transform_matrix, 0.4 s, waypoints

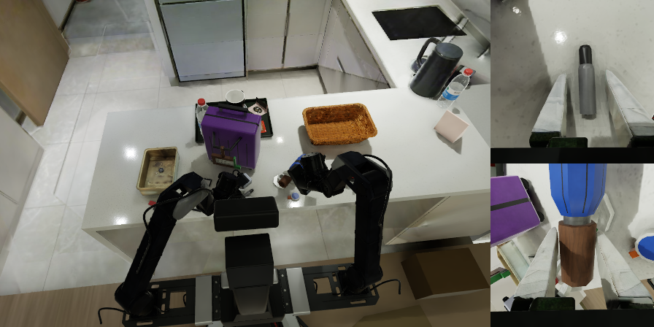R 386 -188 73, 57 34 -74, -58 -48 -66, 35. L 357 -15 14, 41 -57 -71, -81 -59 0, 37. Camera -155 9 1018, 55 -3 -83, -9 -100 -2
right matrix: 0.581 -0.576 0.575 0.386 -0.810 -0.476 0.341 -0.188 0.077 -0.664 -0.744 0.073; gripper: 0.035
left matrix: 0.422 -0.807 0.413 0.357 -0.574 -0.591 -0.567 -0.015 0.702 0.002 -0.713 0.014; gripper: 0.037

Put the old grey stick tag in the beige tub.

right matrix: 0.581 -0.577 0.574 0.386 -0.810 -0.476 0.342 -0.188 0.076 -0.664 -0.744 0.073; gripper: 0.000
left matrix: 0.419 -0.809 0.412 0.356 -0.575 -0.587 -0.570 -0.017 0.703 0.002 -0.711 0.014; gripper: 0.036
